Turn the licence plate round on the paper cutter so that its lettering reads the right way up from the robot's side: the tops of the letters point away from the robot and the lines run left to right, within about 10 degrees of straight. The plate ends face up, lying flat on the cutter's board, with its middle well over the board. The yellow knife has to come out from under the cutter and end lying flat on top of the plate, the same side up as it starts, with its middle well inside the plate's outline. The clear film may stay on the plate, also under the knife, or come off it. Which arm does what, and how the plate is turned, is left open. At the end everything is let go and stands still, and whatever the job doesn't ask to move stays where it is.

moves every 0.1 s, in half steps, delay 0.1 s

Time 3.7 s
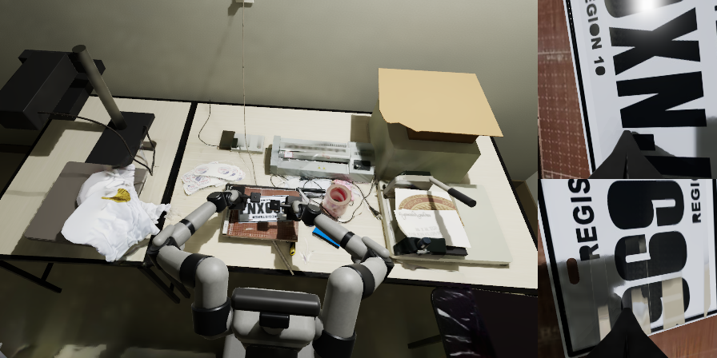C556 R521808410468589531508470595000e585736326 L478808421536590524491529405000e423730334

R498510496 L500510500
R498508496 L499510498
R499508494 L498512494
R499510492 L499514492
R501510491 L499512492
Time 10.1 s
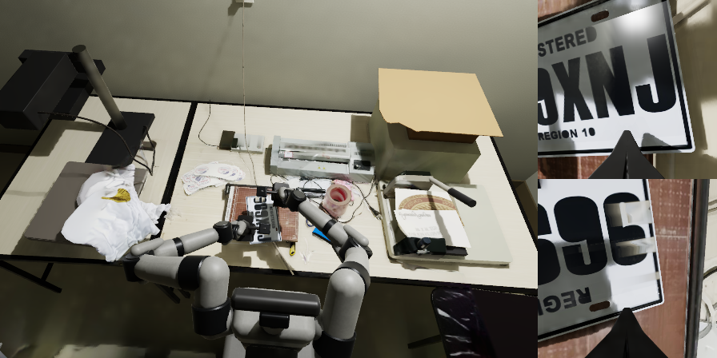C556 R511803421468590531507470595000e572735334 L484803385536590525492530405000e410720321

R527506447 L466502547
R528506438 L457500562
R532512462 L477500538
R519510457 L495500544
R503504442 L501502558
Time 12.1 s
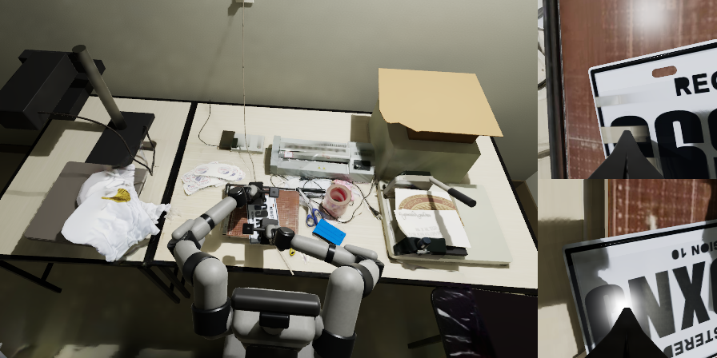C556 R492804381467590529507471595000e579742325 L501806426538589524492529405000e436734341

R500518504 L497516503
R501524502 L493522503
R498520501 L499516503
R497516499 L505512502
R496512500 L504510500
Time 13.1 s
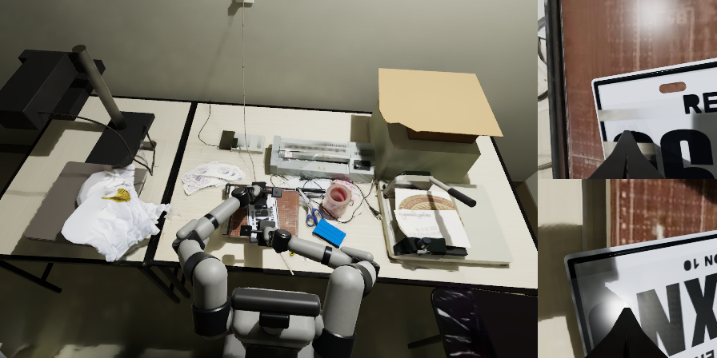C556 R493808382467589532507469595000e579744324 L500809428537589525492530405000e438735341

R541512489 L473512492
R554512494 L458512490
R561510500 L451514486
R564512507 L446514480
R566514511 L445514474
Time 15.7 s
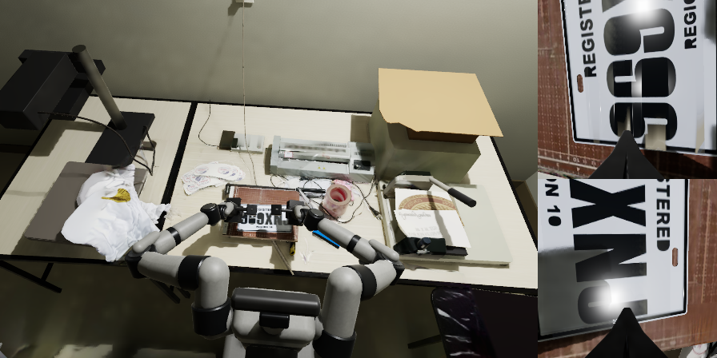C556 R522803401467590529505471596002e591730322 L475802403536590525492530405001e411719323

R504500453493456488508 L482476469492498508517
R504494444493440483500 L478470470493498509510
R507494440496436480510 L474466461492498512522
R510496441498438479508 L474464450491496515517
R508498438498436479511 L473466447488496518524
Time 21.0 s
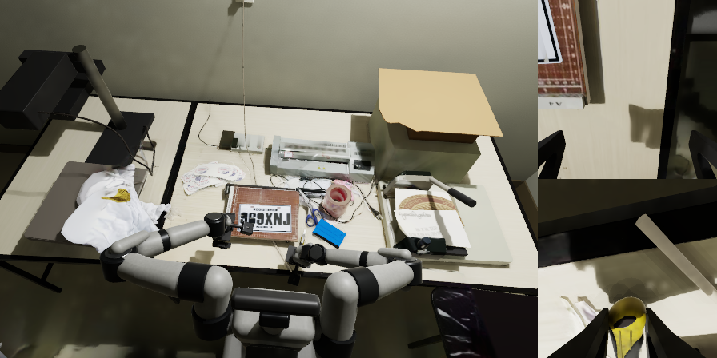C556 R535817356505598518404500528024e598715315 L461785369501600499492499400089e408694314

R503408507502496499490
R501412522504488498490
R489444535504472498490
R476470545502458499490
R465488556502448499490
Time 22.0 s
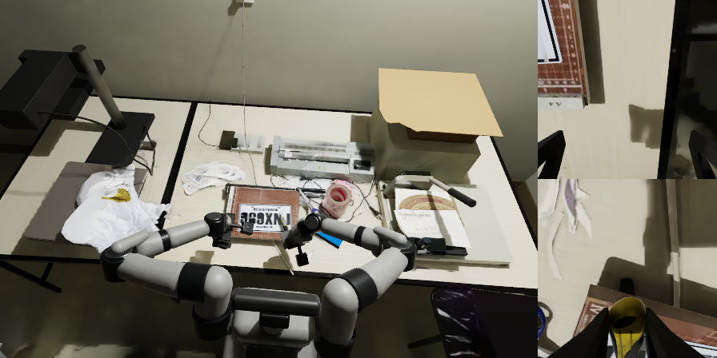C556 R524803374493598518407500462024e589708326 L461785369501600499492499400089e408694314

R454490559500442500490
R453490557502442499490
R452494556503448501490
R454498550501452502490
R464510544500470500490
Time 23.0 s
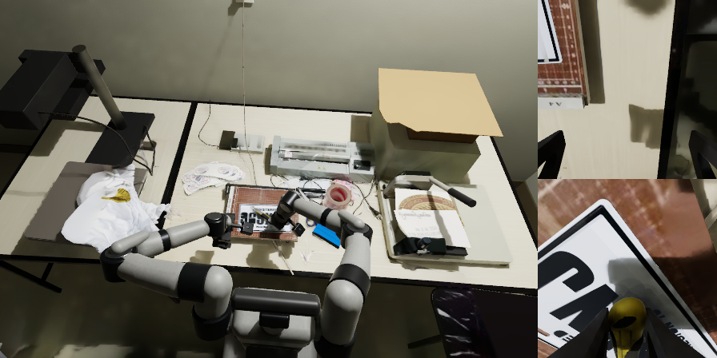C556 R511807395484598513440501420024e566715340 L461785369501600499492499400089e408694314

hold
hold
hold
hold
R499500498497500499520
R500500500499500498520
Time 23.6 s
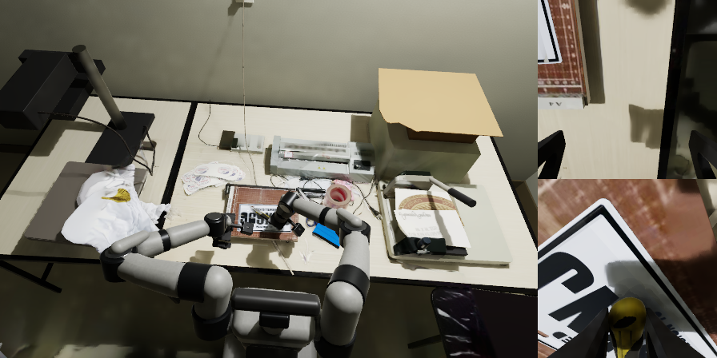C556 R511807395484598513440501420025e565713341 L461785369501600499492499400089e408694314

R500498500500500500518
hold
hold
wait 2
R504486498
R505472496
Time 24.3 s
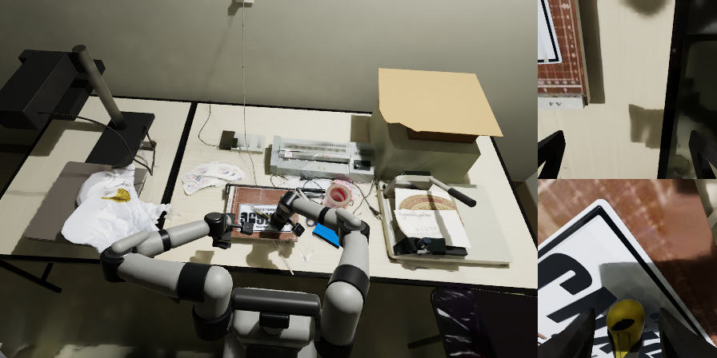C556 R510807394483598512440500420043e566712340 L461785369501600499492499400089e408694314

R524452485498504496500
R545438478499508494500
R578440460496518491511
R603446445495528489511
R623454432492532486515
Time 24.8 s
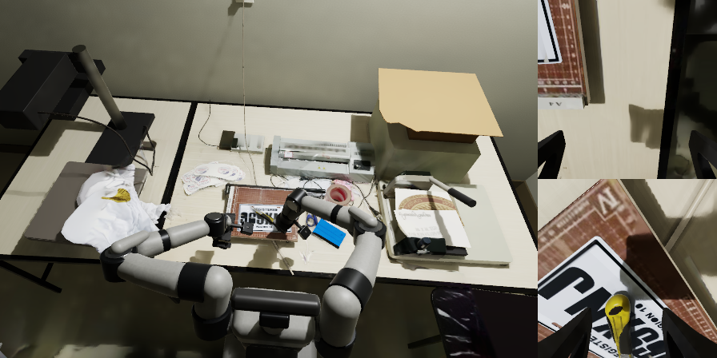C556 R522795384488599509432499427052e577702334 L461785369501600499492499400089e408694314

R630456427489534485510
R620462431488532488512
R605462440492528491508
R577470456495520493508
R556478467495514493500
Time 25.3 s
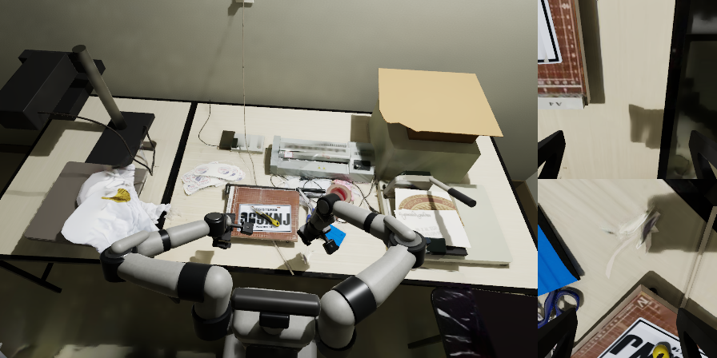C556 R548786367498600501415499447069e591690320 L461785369501600499492499400089e408694314

R529488485498508496500
R508494494
hold
hold
hold
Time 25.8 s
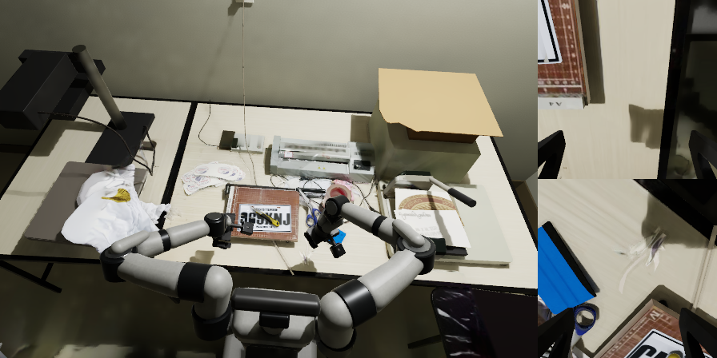C556 R551784365499600500414499449071e593687316 L461785369501600499492499400089e408694314

hold
hold
hold
hold
hold
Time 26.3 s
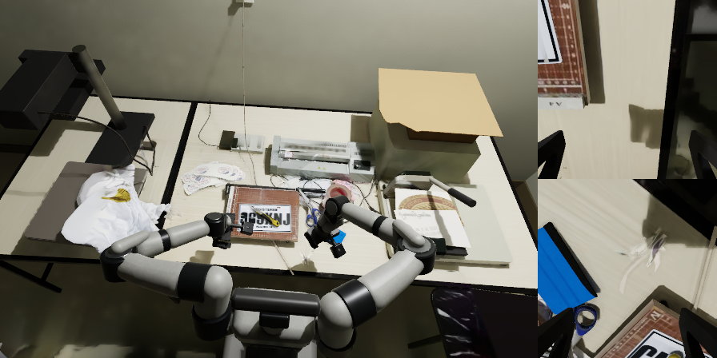C556 R551784365500600500414500449071e593687316 L461785369501600499492499400089e408694314

hold
hold
hold
hold
hold
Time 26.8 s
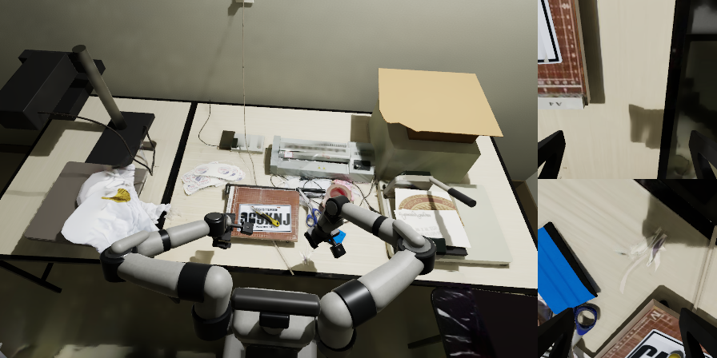C556 R551784365500600500414500449071e593687316 L461785369501600499492499400089e408694314

done
